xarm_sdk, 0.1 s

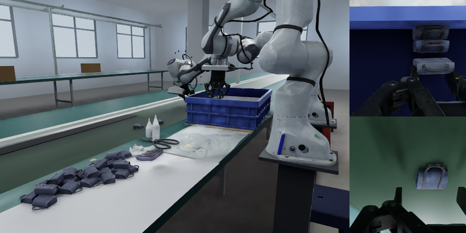R 756 -365 43, -10 -57 -81, 99 -17 0, 71. L 399 15 122, -3 21 -98, 100 9 -1, 40. Camera -114 1270 335, 51 -83 -22, -85 -52 0
right.set_servo_cartesian([756.3, -364.9, 42.9, -179.8, 35.4, 80.5])
right.set_gripper_position(679)
left.set_servo_cartesian([398.7, 14.7, 121.7, -179.4, -12.3, 95.3])
left.set_gripper_position(381)

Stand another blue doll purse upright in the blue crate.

right.set_servo_cartesian([762.7, -377.4, 22.5, -180.4, 34.9, 80.3])
right.set_gripper_position(677)
left.set_servo_cartesian([398.9, 19.6, 104.6, -179.7, -12.2, 95.2])
left.set_gripper_position(4)
